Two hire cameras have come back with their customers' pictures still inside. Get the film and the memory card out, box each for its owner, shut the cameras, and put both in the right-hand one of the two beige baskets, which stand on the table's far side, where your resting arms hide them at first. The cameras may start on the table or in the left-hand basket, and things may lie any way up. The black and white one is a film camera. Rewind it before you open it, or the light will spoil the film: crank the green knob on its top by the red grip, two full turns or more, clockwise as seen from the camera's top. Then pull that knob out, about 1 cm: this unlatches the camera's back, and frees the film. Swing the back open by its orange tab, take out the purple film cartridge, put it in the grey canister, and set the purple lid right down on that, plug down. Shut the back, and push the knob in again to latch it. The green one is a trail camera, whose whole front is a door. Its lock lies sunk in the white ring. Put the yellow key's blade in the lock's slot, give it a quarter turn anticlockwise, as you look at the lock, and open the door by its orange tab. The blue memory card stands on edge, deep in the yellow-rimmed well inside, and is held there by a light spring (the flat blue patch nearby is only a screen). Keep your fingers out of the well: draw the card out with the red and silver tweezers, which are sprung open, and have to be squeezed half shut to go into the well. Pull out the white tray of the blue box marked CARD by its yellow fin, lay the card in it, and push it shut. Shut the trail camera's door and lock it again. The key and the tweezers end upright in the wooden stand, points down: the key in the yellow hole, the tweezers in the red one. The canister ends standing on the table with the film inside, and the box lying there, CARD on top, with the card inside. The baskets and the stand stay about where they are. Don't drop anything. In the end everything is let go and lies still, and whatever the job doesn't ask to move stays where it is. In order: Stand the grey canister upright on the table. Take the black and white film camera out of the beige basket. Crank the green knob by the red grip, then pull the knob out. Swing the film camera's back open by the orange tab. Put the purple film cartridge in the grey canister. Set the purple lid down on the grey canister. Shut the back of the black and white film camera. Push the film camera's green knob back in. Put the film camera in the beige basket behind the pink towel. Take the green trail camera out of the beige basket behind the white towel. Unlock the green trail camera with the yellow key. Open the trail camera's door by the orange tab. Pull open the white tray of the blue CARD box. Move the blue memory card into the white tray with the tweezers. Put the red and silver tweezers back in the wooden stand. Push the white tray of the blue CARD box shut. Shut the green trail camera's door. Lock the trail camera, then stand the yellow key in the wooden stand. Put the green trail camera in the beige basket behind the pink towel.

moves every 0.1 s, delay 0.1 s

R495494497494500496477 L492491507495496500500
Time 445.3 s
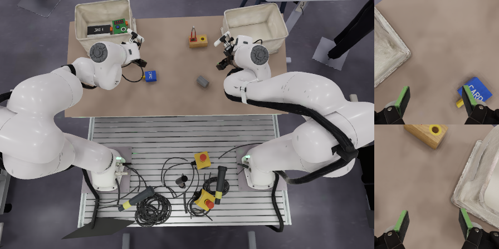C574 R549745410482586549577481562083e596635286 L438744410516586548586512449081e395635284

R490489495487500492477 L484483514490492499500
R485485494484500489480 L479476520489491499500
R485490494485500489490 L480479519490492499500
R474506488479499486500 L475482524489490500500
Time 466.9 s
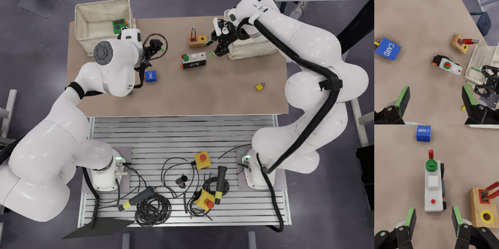C574 R526740418430571486481501598063e599642322 L468711391533581549563442552082e399642252

R501502499
R501502499
R501502499
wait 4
R494507500 L508505505498504505460
R488514500 L516509511495508510460
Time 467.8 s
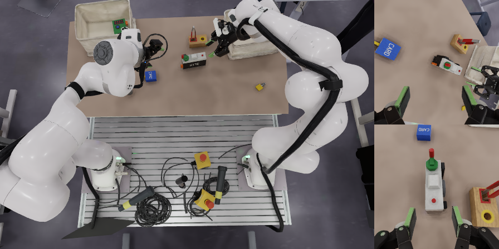C574 R526740418431571486481501598063e599642322 L469711391533581548564443552080e400642254

R483519499 L522510518493509512460
R483518499 L521507520493508512464
R486513499 L527509520491511514474
R487511499 L533511523489514516483
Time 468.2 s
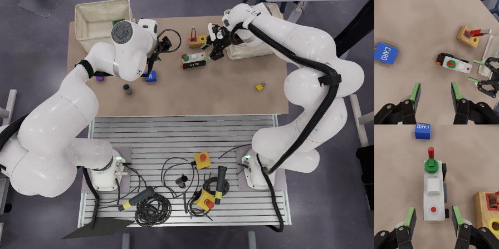C574 R521747417431571486481501598063e599643326 L477715397524590535579460547045e405638272

R493506500 L535516528487515516493
R498502500 L532519528487515515500
R500499501500500500460 L525518518489513512500
R500498500500500500460 L519516514491510510500
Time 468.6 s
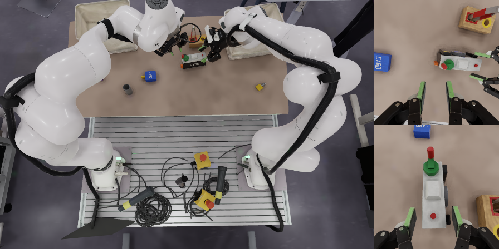C574 R518750416431571486481501598061e599644327 L490723407511599513594485532033e408639304

R499499500500500500460 L512519509492509509500
R499499500500500500460 L512522508492509508500
R499500500500500500461 L507514507495505504500
R499500500500500500462 L502503504
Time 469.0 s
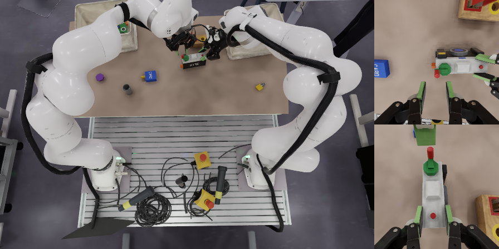C574 R518749416431571486481500598039e599644327 L495732411502600499598499520033e410646325

R499500500500500500462 L498495499
L498498497
L499502499
L500502501
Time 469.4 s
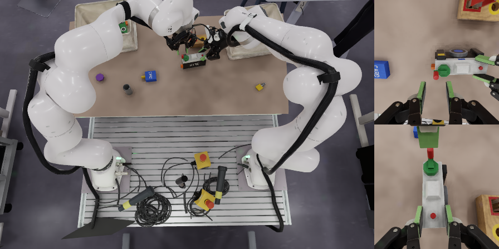C574 R518749416431571486481500598039e599644327 L495731411501600499598499520033e411647326

hold
hold
hold
hold
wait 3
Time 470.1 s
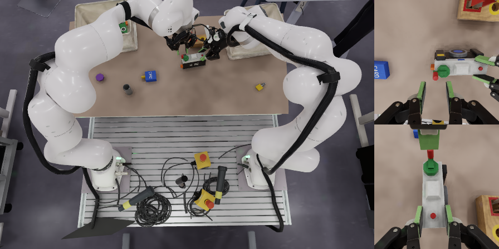C574 R518749416431571486481500598039e599644327 L495731411501600499598499520033e411648326

L500508500502500500500
L500516499503499500500
L499521498
L498518499
L498513501
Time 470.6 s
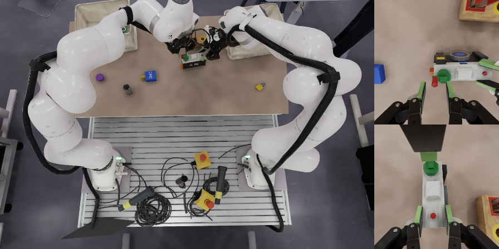C574 R518749416431571486481500598039e599644327 L495738411501600502598499521033e411648326

L500513500
L501508500
L500502500
L499498500500500501466
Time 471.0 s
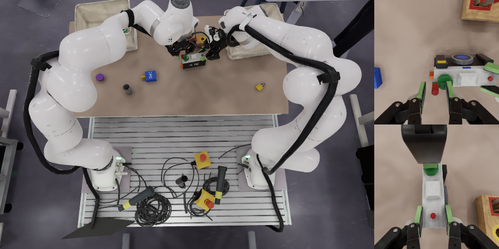C574 R518749416431571486481500598039e599644327 L495742411501600502598499521033e411648327

L499499500500500501466
L499499500500500500469
L500500500500500500479
L500500500500500500487
